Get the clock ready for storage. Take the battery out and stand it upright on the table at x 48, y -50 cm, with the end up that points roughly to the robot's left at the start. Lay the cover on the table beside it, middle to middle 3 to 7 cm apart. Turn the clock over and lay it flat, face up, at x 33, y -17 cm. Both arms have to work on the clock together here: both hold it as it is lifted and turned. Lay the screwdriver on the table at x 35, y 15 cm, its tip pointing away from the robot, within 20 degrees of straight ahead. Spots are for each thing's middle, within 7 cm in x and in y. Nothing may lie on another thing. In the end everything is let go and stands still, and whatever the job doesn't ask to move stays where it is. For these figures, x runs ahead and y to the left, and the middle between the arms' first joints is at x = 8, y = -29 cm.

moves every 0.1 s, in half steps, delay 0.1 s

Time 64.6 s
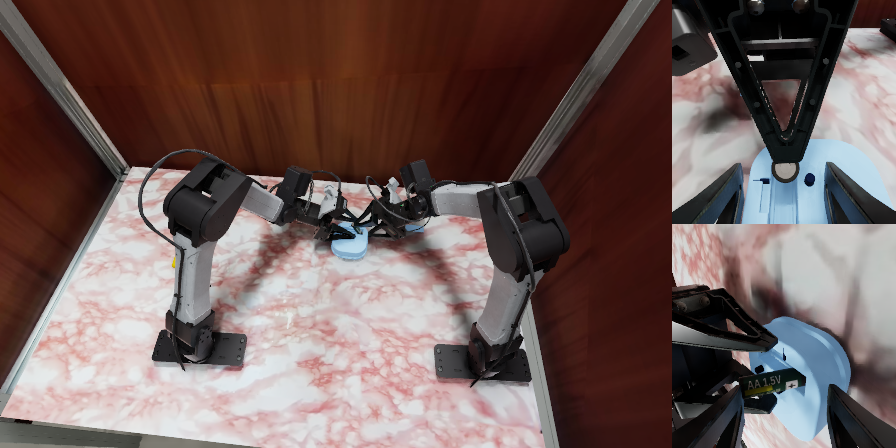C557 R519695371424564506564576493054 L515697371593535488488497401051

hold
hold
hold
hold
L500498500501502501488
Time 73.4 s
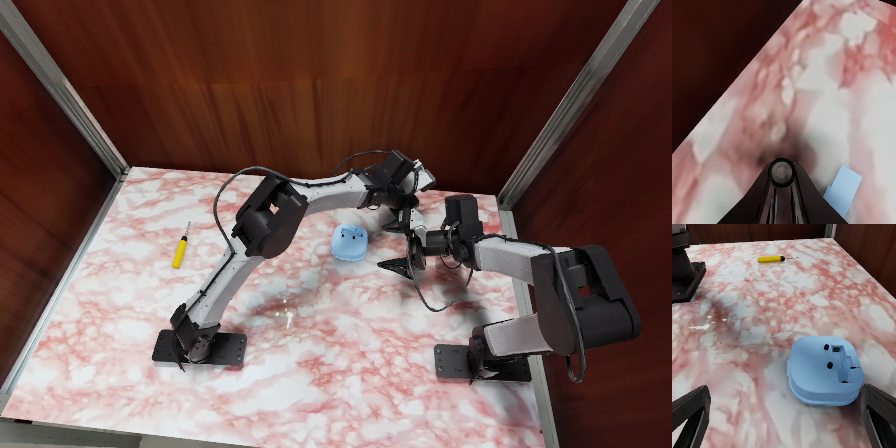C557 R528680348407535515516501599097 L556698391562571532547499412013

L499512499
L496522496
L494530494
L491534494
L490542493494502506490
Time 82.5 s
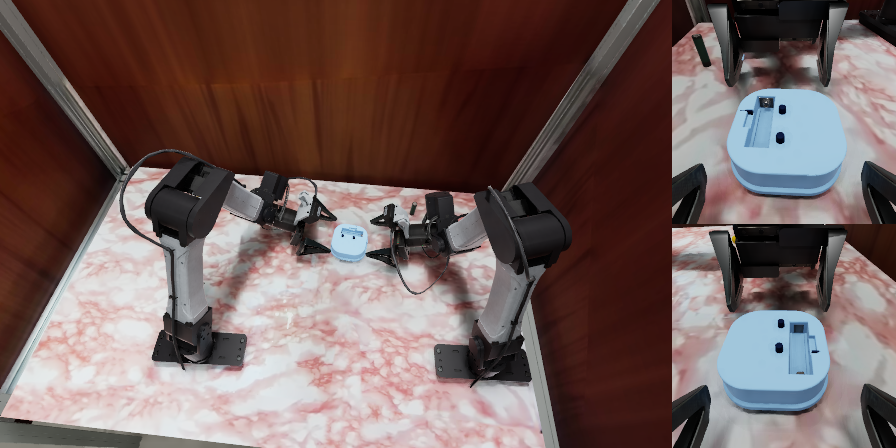C557 R523698364407535515516501599097 L500699368593534485485497401097

hold
hold
R497502489500506500500 L504504499500506500500
R493502479500510500500 L510508496500512500500
R487510476496510499500 L523506497503510500500
R484516479491508497500 L537492505510508496500
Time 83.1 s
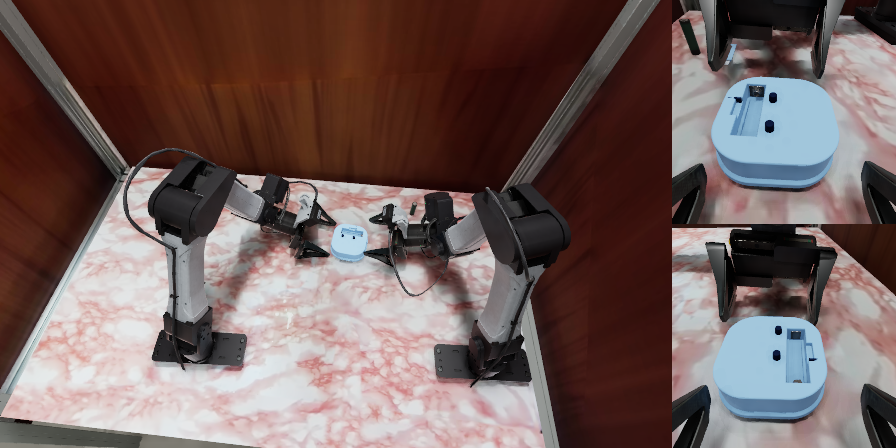C557 R522697364407534518518498598097 L500703366592536482484493402097

R479512493494506497500 L541486507508506494500
R479518493493504499500 L542492500
R487518493493504499500 L534494502
R489512497496504499500 L530492504
R489508500 L526492505
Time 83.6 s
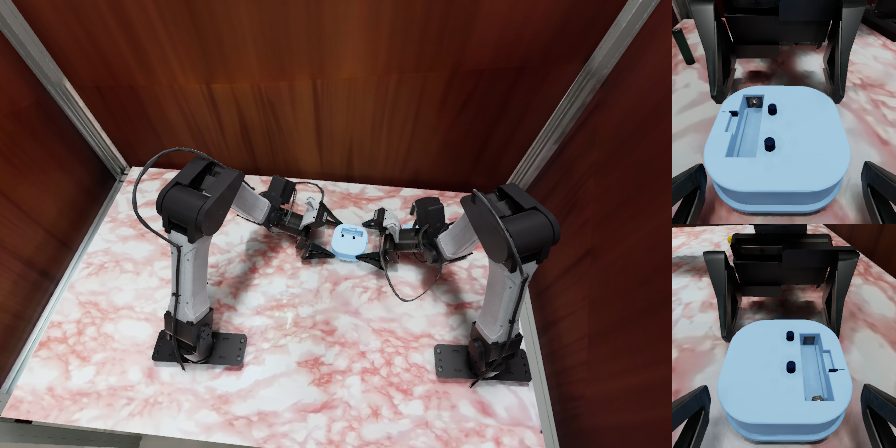C557 R517699363408535518519500598097 L504703366592534481481497402097

R486506500 L527492504
R486506503 L526494505
R485502507 L524494504
R487500507 L520494505
R492500506 L518492507
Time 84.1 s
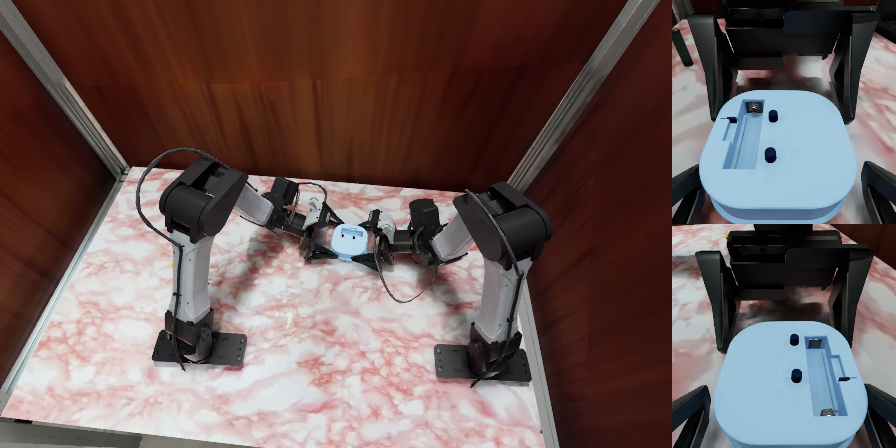C557 R515701362408535518520501598097 L506703366592534481481496402097

R494498506 L517492505
R496498504 L517492505
R496496504 L517492505
R497496503 L516492507503500500494
R499496504 L510494507503500500494
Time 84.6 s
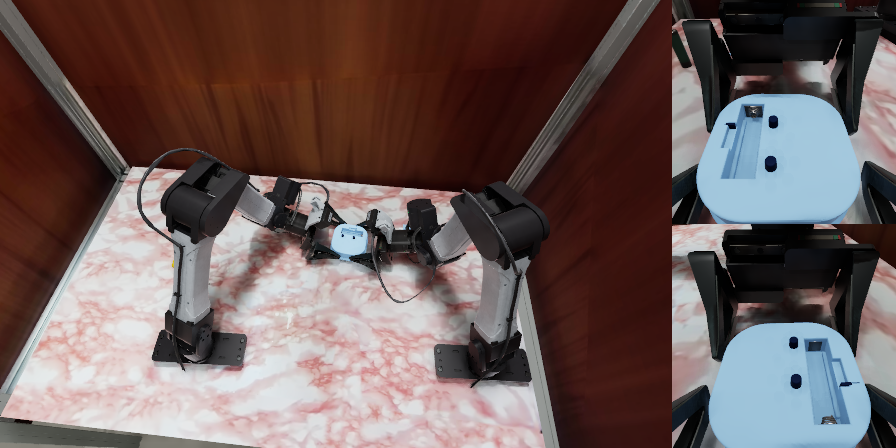C557 R514701363408536518520501598097 L507703366592534481481497402096

R499496504 L504496504501500501488
L501498501500500500488
L500500500500500500488
L499500499500500500494
L499500499500500500494
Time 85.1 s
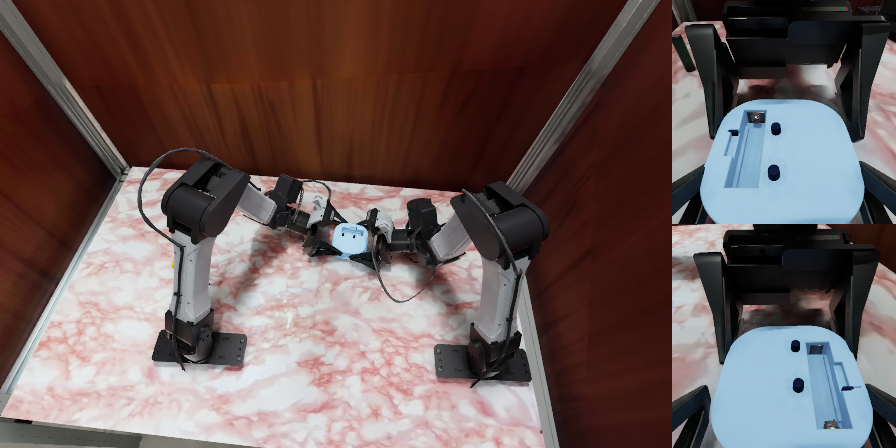C557 R514701363408535519521500598097 L508702366592534481481497402088

R500500500500500500494 L499500499500500500494
R500500500500500500494 L499500499500500500504
R500500497500500500488
R499500496499498501488
R499500493499498501488
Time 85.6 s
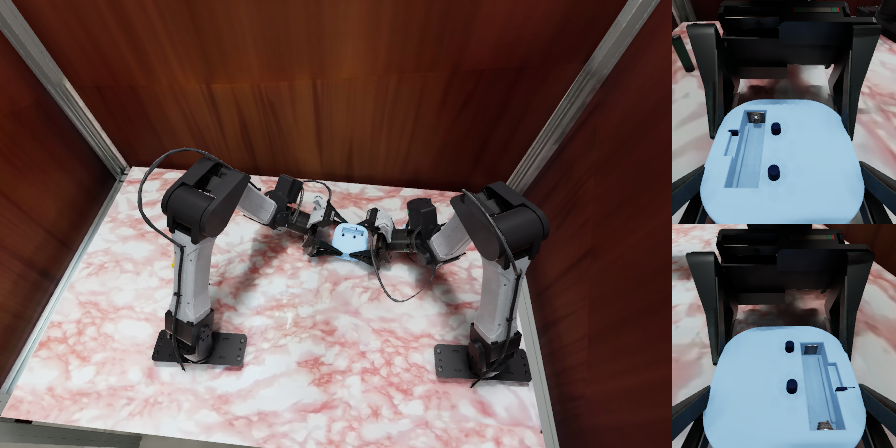C557 R514701364409536521522499598089 L508702366592534481481497402088

R499500493499498501494
R499500493499498501494
R499500493499498501494
R499500493499498501504
R499500493
R499500493
R499500493
R499500493
R499500493
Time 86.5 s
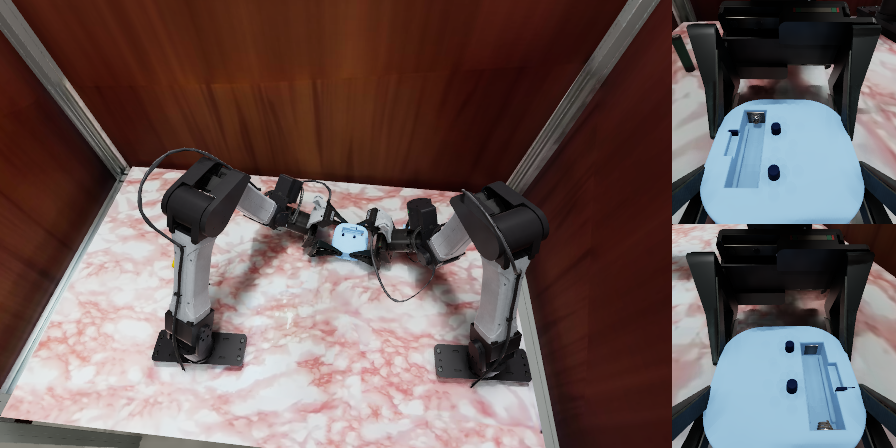C557 R514701364409535521522499598089 L508702366592534481481497402089

R500500494
R500500494
R500500494
R500500494
R500500494
R500500494
R500500494
R500500494
R500500494
R500500494
R500500494
R500500494
R500500494
R501500496
R499500496
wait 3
R500482497 L500480500
R500462497 L500462500
R493444499508496500500 L493444501510496498500
R486432509524492498500 L487432507524494496500
R473428513538488498500 L476428510540490494500
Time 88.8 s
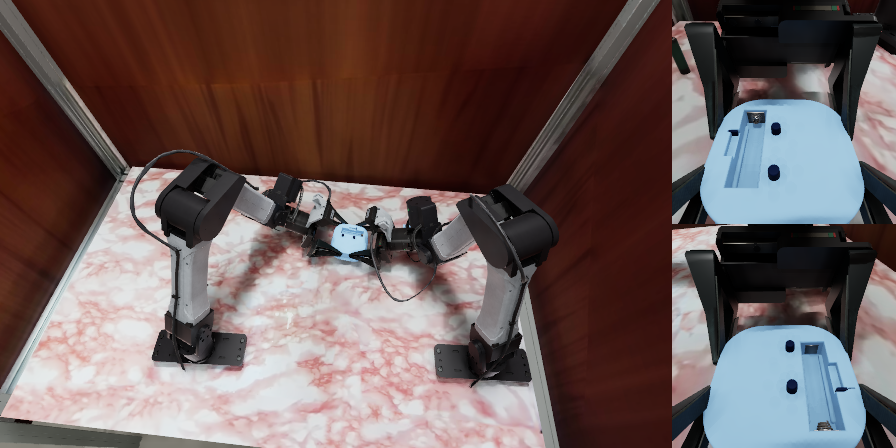C557 R513697362409537518521502598089 L507699364592535481482495402089

R465428519551486497500 L466428514551488491500
R458426523559484497500 L459426516558486489500
R456424524562484497500 L458424517562486491500
R456424524564482498500 L458422517562486494500
R456424524562482499500 L458422517562486494500
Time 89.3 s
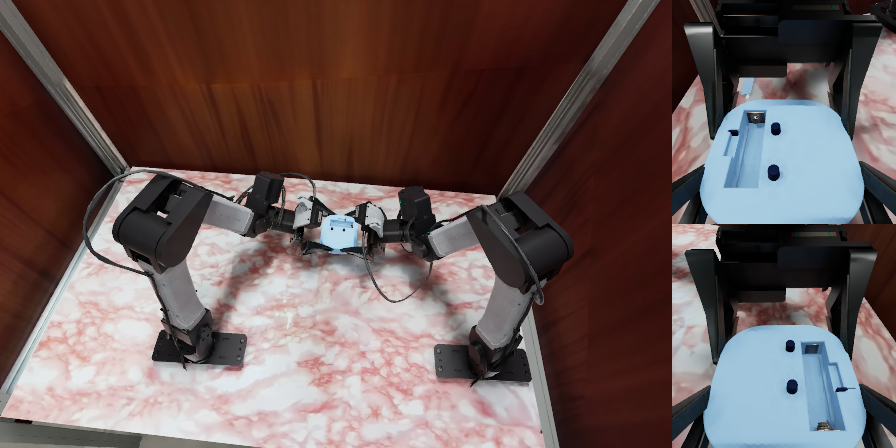C557 R506687362408534517510477597089 L500688364593536500492520402089

R456424524562484499500 L458424517564488495500
R458426523562484499500 L458424515565488496500
R456426522564484501500 L458424512565488499500
R458426520565482502500 L459424510565488499500
R458428520564484504500 L459426510565488502500
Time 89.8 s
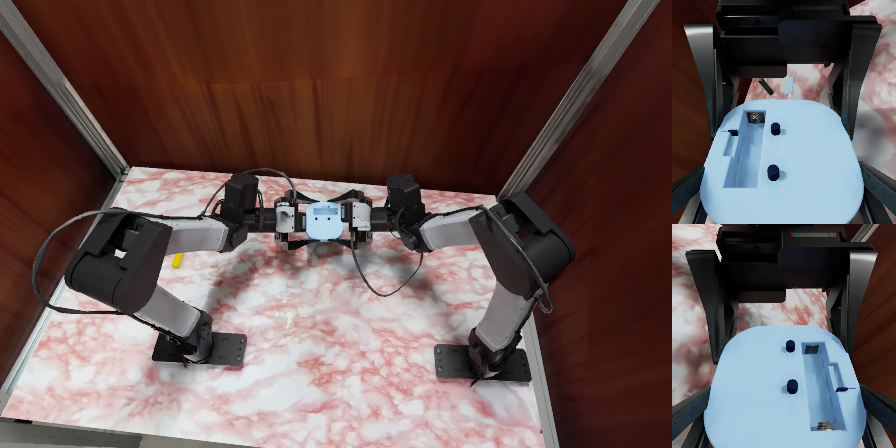C557 R497676363405528516498447585089 L491677365592532523504551414089

R456428519564484504500 L459426508564488504500
R456430519562484505500 L458428506564488506500
R456432519564482506500 L458430506565488508500
R456436519562482508500 L458432506564486509500
R455440517561482509500 L456436505562486511500
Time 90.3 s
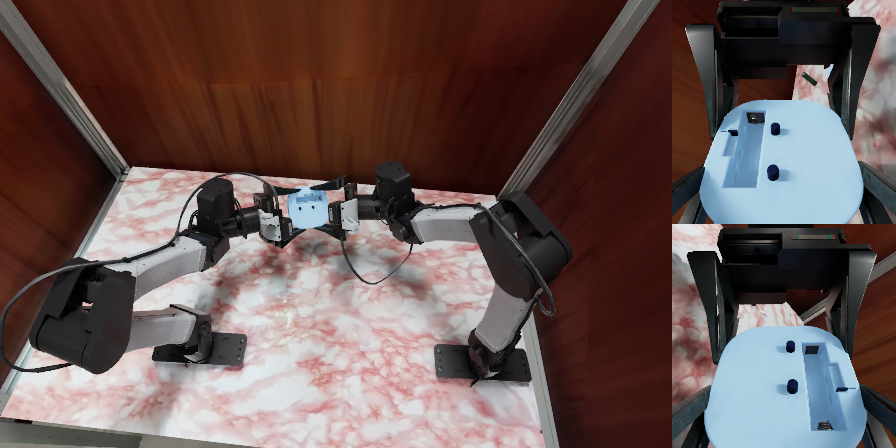C557 R489664364403519512492421561089 L482665365587523543510577437089

R454444519558482509500 L456440505560484514500
R454446519558482509500 L456442505560484516500
R454446519558484512500 L456442505560482516500
R452450517558484512500 L455444503558482518500
R452452517555484512500 L455448503557482519500
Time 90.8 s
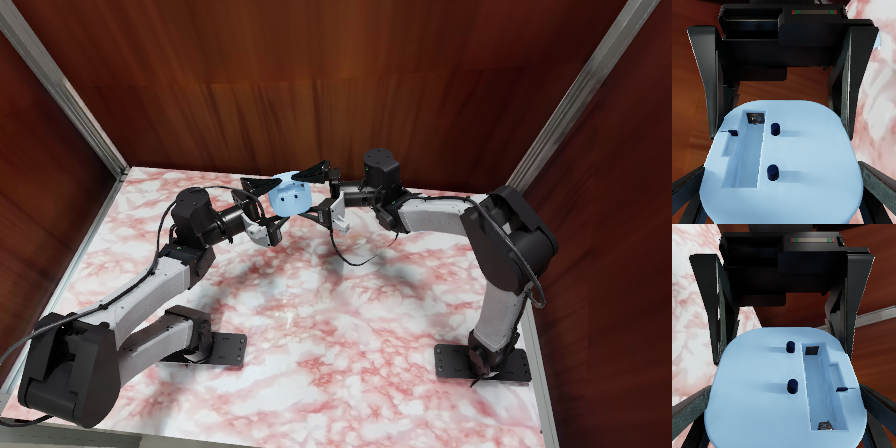C557 R480654365400509503492405530089 L474654365580511559511594468089

R452450517557484514500 L455446503557482522500
R452452517557484516500 L456448502557480522500
R452454517555486518500 L455450500555480523500
R452458517553486518500 L455452500554480525500
R452456517553488518500 L456450499554480525500
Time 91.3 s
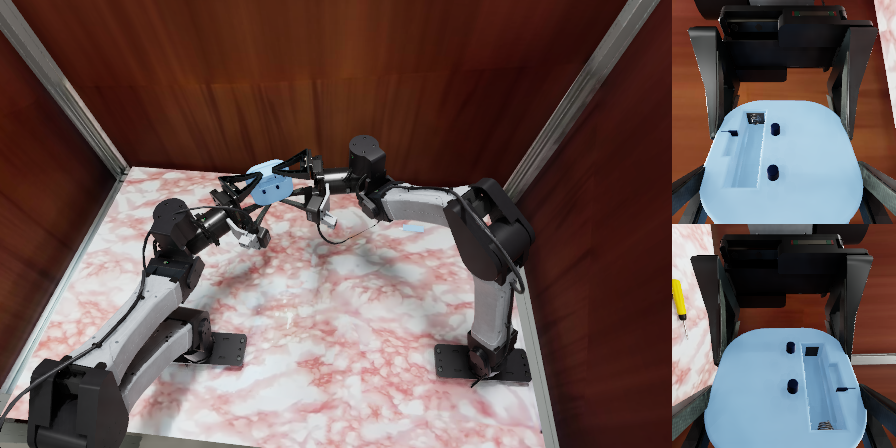C557 R471646365400500490500400498089 L465646365572498570503600500089

R452458515553486521500 L456452499553480526500
R452460515551488522500 L456456499553480526500
R452464515550488524500 L458458498551480528500
R452464515548488522500 L459460496548480528500
R461472515540490519500 L466466498541484524500
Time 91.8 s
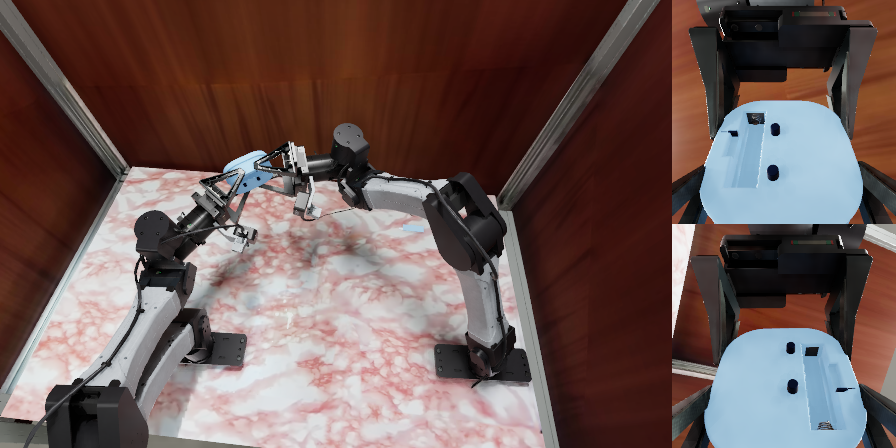C557 R461638366403492476516407467089 L456638364564484575487594531089

R469480514531494517500 L475474497533488521500
R475488514523498514500 L482482499526490517500
R478490517520498511500 L483480497523490514500
R476490519517500511500 L482480499523490514500
R479490519514502511500 L484480499519492513500
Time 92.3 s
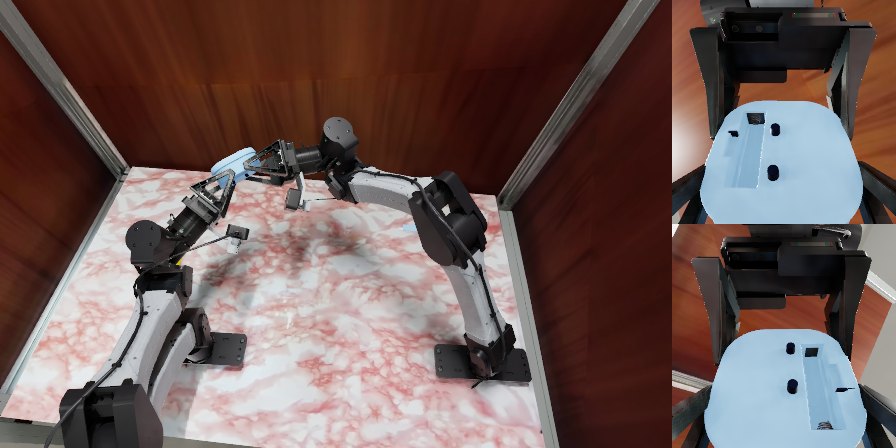C557 R457635365407489466527416453089 L451635363560476576476585546089

R483494520509504508500 L489484500513494510500
R487498521504506504500 L493486501509496506500
R490496521501508504500 L494486503509496506500
R490496521501508504500 L496486501507496504500
R490496521501508504500 L494486503507496504500
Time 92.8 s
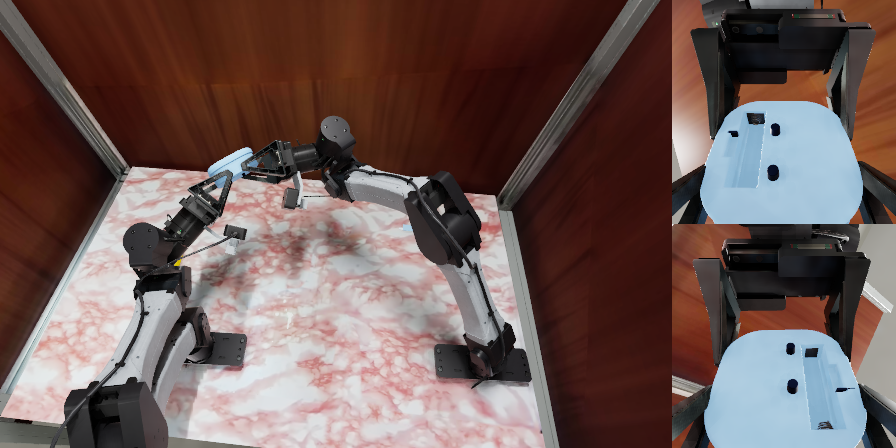C557 R456635365408488463530419450089 L450634363560475576473583549089

R490498521500508503500 L496486501507496504500
R492498520500510503500 L497488503506498503500
R493500518499510501500 L499488501
R495500517499510501500 L499490501
R495500517497510503500 L500490500
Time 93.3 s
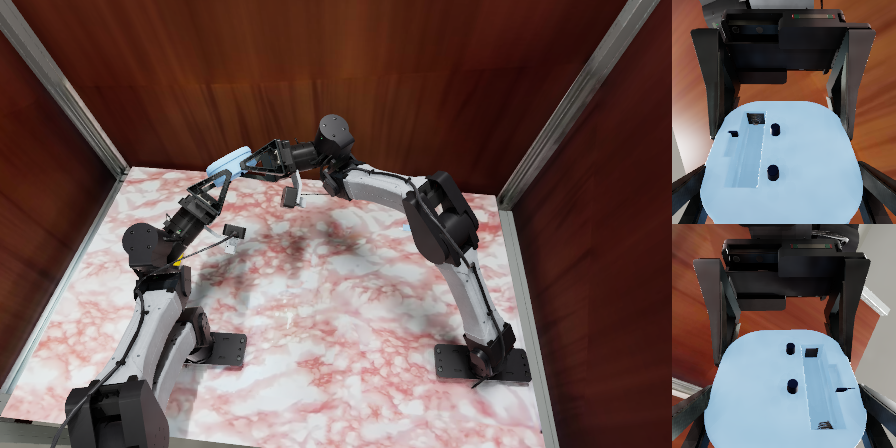C557 R455634365408488462531420449089 L450633363560474576471582550089

R496500516497510503500 L500490500
R496502516497508500500 L500490500
R496502516497508500500 L500490500
R497500514499508501500 L500490500
R497502514499508501500 L501492499
R499502513499506501500 L503494497
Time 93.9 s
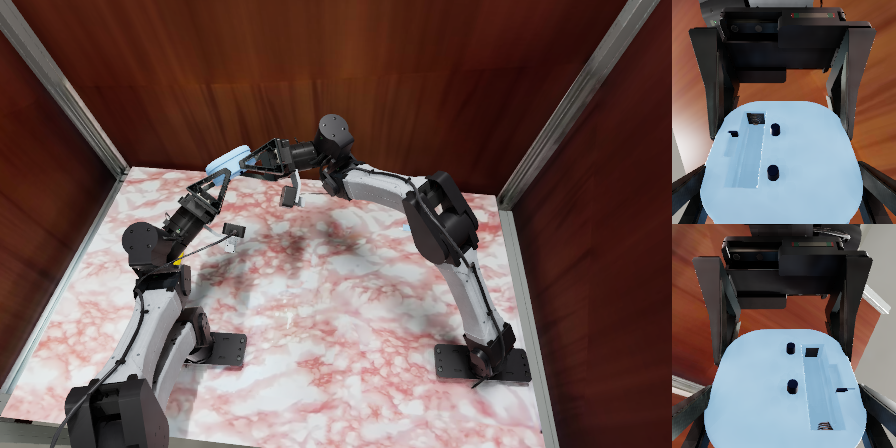C557 R455634366408488463531420448089 L449633363559474576471582550089

R499504510 L503494497
R499504510 L503496497
R500504508 L503498497
R500504508 L503498497
R501506507 L504500499
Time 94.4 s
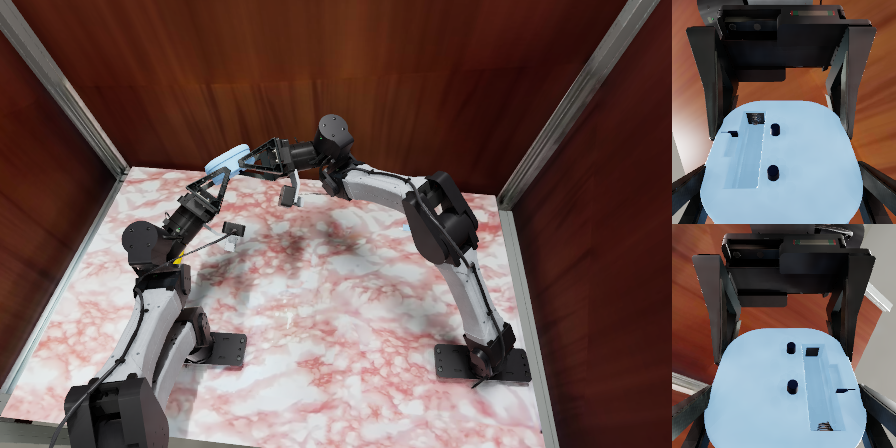C557 R454634366407487465531420448089 L449633364558474577471582550089

R501504507
R501506507 L501500499501500501514
R501506507 L501500499501500501510
R503504503 L501500499499502499506
R506500494 L500498497496504493500
R506500494 L501498496496504493500
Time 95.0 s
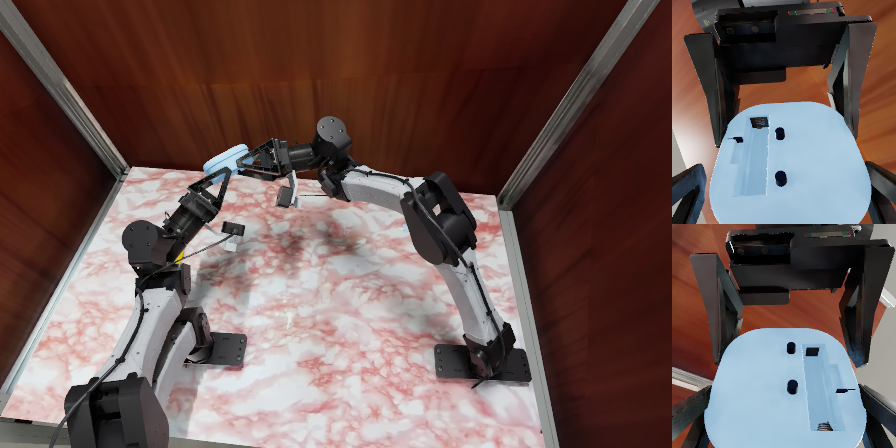C557 R453634367406487467530420448089 L449633364558475577466579551098

R506498494 L503498497496504493500
R506500494 L498500490497504494500
R506500494 L493502485497504494500
R506498494 L488508475
R507498499 L483512466
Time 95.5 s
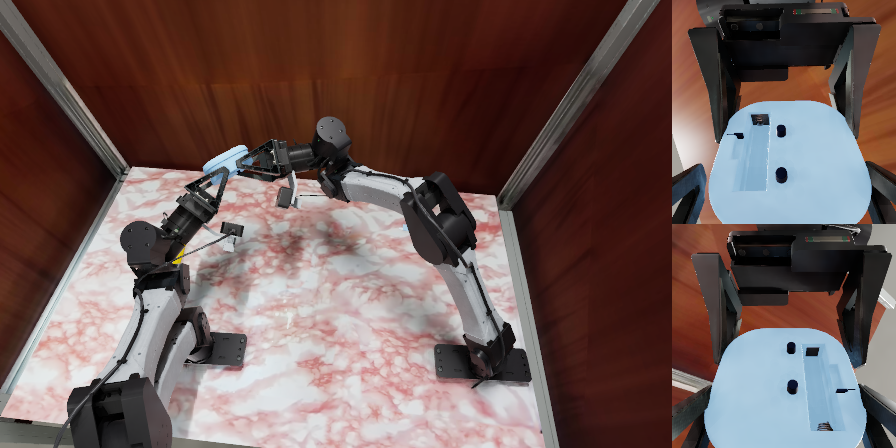C557 R453634366407487466530420448089 L448633363558475577470581550098

R510500504 L470516459499498496500
R513500513 L460520455496494490500
R516502518 L453516471490486476500
R511502514 L453520491480484463500
R501500496 L445538513467482448500
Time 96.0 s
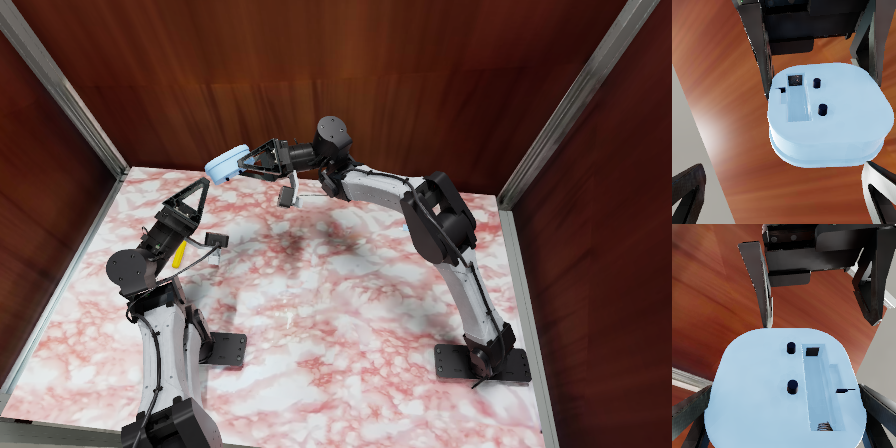C557 R454636369406487468529419449089 L441628354554468578468578554098

R493498479503492500500 L437546525464478442500
R491504480503492500500 L437552530463476441500
R491508480503492500500 L438560535461476440500
R490510482504490501500 L444568537461478442500
R491508483504490501500 L451572539461478445500
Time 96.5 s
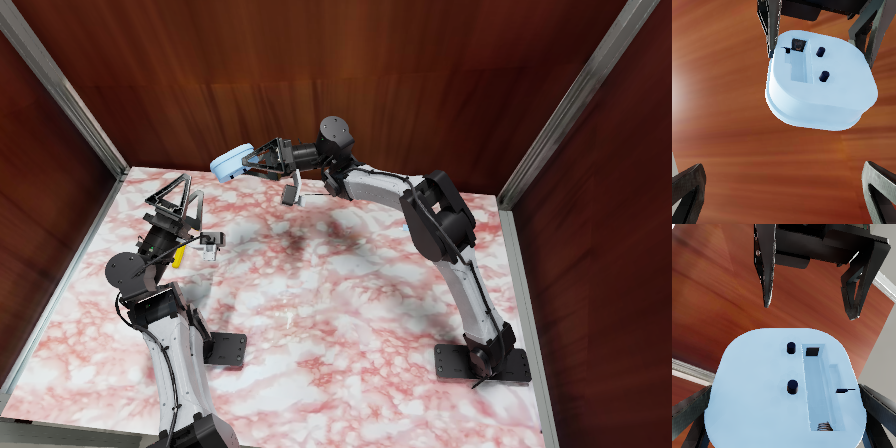C557 R455638371406488469527418449089 L434631356539471587490593536098

R491508483507490501500 L458582540457480447500
R491502480509488503500 L462582536457480450500
R491498480510486504500 L461576532459476454500
R491500480511486506500 L459570527459474457500
R490498482511486506500 L458554520461470459500
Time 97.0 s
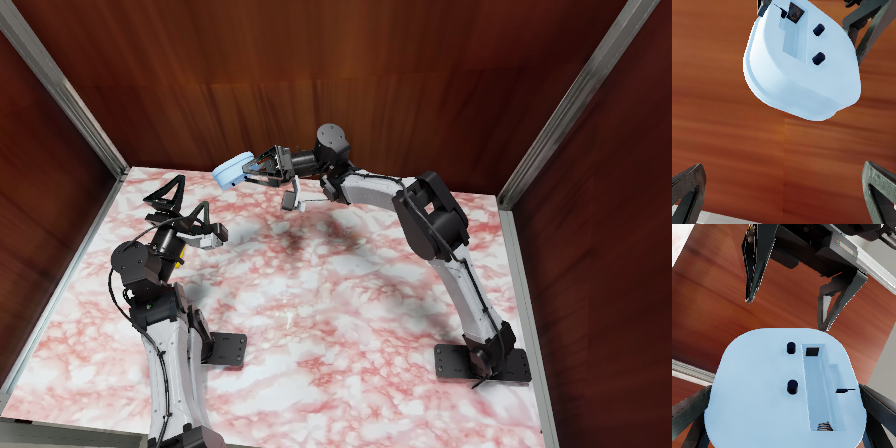C557 R453646372406490469525416452089 L430643361526486596517598510098

R491496483513486504500 L458544515463466461500
R493494485514486506500 L462538507463464461500
R493496487514486506500 L460534500463464461500
R493500487514486506500 L463528492464462462500
R493502490514486506500 L467524485466462461500
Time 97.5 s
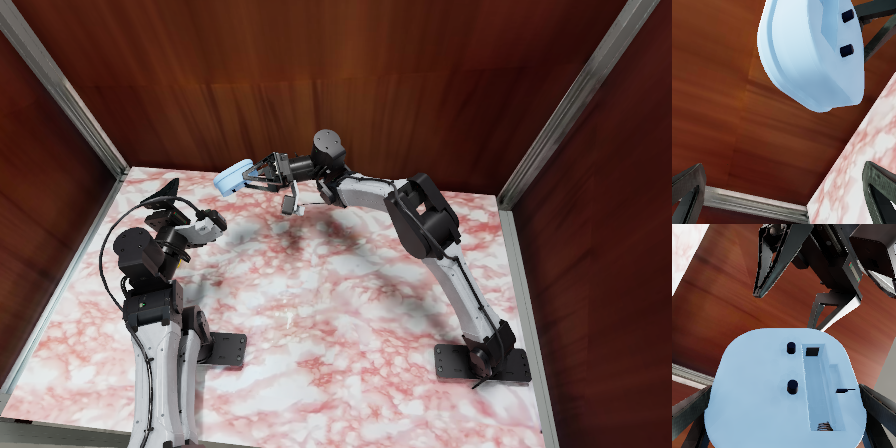C557 R452653373406491466525416453089 L427649362511506599541591490098

R494502492514486506500 L472522480464462462500
R496500493516488507500 L470520476464460462500
R497500492516488507500 L470518476463460464500
R496500493516486507500 L470522479461458465500
R496500493516486507500 L470520485459458468500
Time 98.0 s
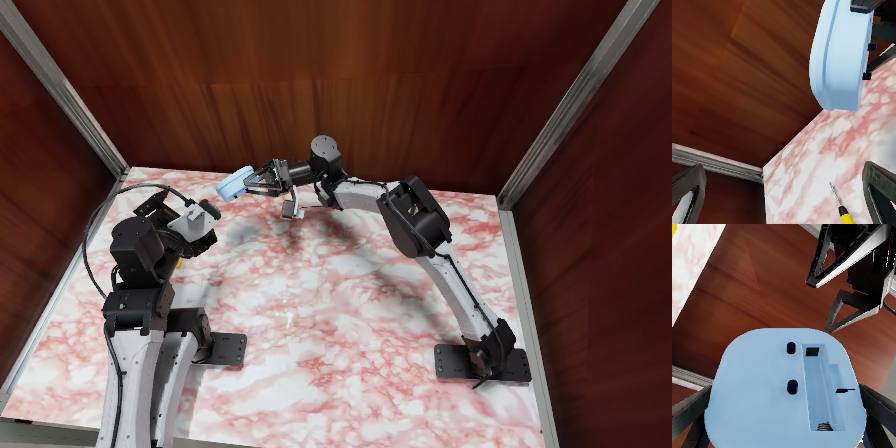C557 R450660375407492464525415453089 L426648356501527596564574479098

R496500493514486506500 L470518490460456469500
R496498490514486506500 L472514497460454472500
R496496490514488506500 L476512502462454474500
R496496490514488506500 L482508507463454472500
R494498492513488507500 L486504509466454472500
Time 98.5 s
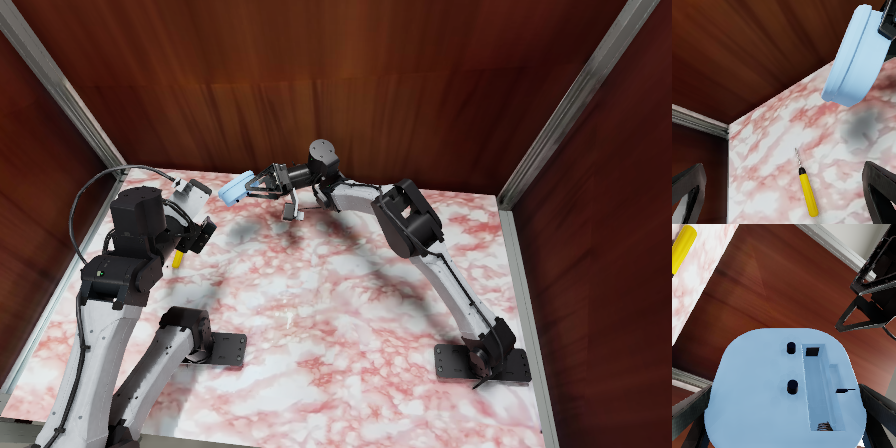C557 R450666377408493462526416453089 L425647354491552585582553476098

R496498493511488506500 L494500511467454471500
R497500492511488506500 L502498513470454471500
R497494489511488506500 L507498515473454471500
R497488489513488504500 L510500515474454469500
R497484489513488504500 L511504517474454469500
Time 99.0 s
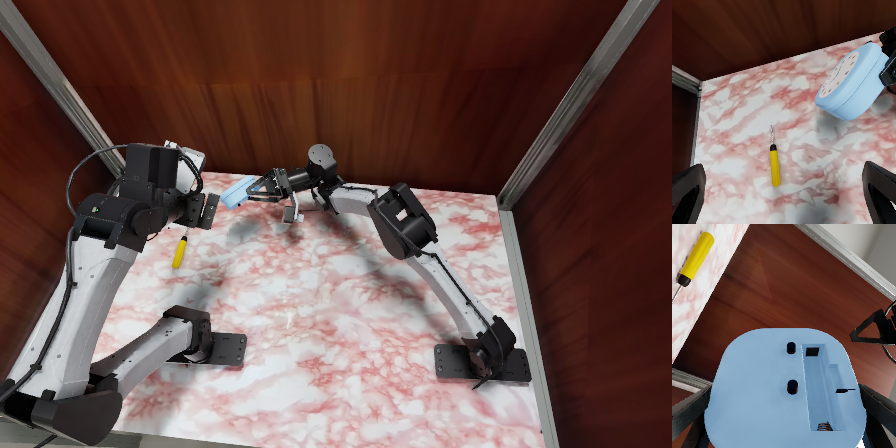C557 R449672379408493461526416453089 L427642357487571569595529488098

R497482489513488507500 L516508518474454469500
R497480489513488507500 L523516520471456469500
R498484487510488504500 L527520518471458469500
R498480484510490504500 L531526519471458469500
R498474484510490504500 L531530519471458469500
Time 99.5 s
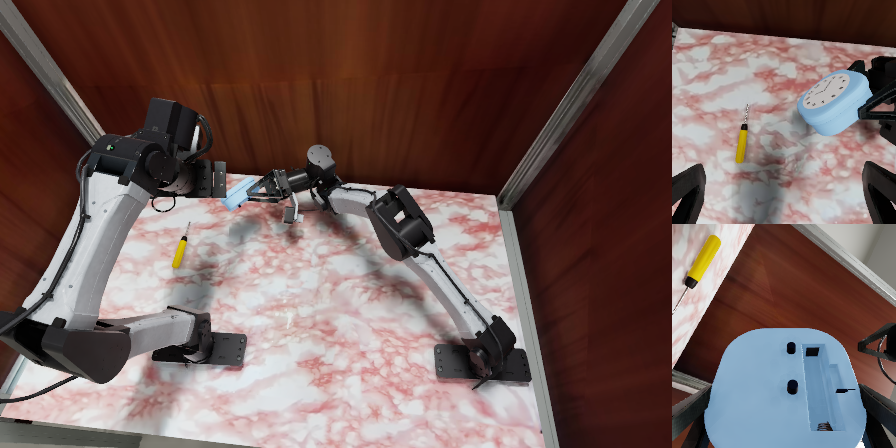C557 R448674380409494459527417452089 L432641363487584552599508512098

R498472484511490506500 L531536519470458471500
R500472483511490506500 L531540519469458472500
R500472483511490506500 L531544519467456473500
R498472484511490506500 L530546521466456475500
R500474486509492506500 L526548517467458479500
